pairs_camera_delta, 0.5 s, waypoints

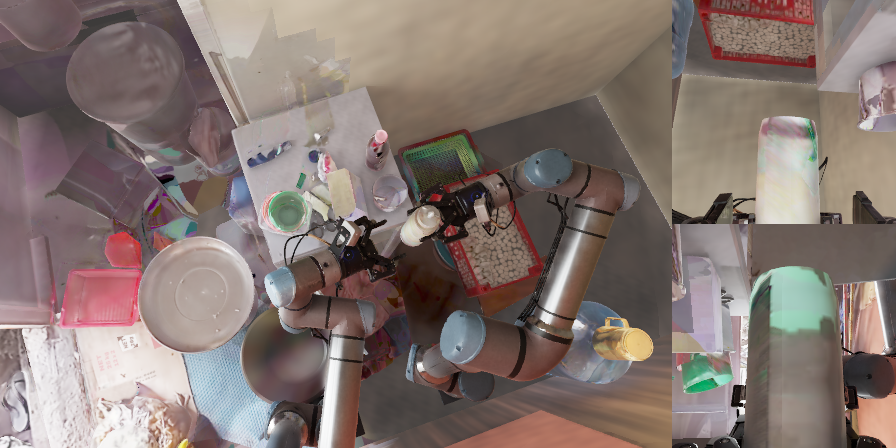R 187 5 936, -91 41 2, 39 89 -25, 64. L 140 34 955, 85 -33 40, -45 -86 24, 87. Camera 1705, 0 -26 -96

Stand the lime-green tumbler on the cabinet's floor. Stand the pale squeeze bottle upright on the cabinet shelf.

R: grip=-39 | L: position x=-6 y=+3 z=-3 grip=-1
